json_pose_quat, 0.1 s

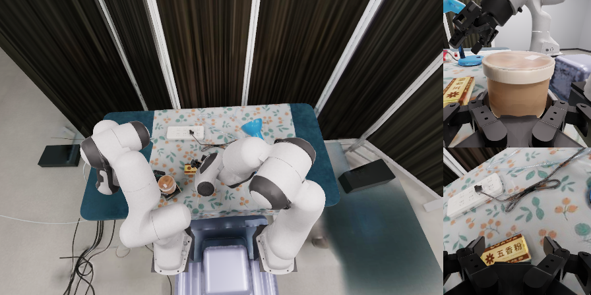R 357 100 108, 68 8 -72, -27 -90 -35, 85. L 250 287 68, -18 -97 -18, -98 18 -1, 75. Camera -193 7 1229, 50 0 -86, 0 -100 0
{"right": {"position": [0.357, 0.100, 0.108], "rotation": [0.120, -0.908, 0.193, -0.351], "gripper": 0.085}, "left": {"position": [0.250, 0.287, 0.068], "rotation": [0.491, 0.488, -0.592, 0.412], "gripper": 0.075}}

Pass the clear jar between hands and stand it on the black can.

{"right": {"position": [0.358, 0.100, 0.106], "rotation": [0.115, -0.908, 0.219, -0.338]}, "left": {"gripper": 0.085}}
